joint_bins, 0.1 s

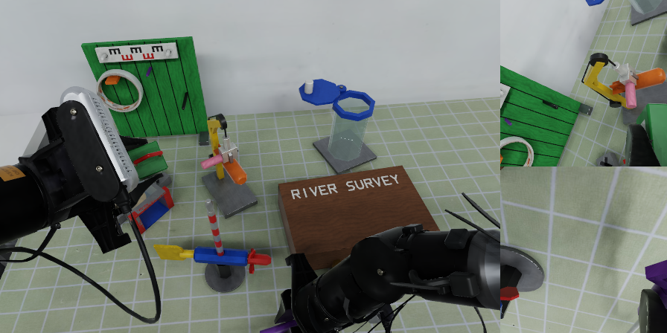R joints 52 98 -48 30 27 101, 178 8 68, 5 44 -90, -96 -21 -16, 16. L joints -12 56 -45 -39 30 89, 288 167 294, 72 -47 -52, -69 -37 -62, 33. Camera 18 34 588, 66 3 -75, -1 -100 -5

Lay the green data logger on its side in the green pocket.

128 132 130 132 124 126 0 128 128 128 128 128 128 0
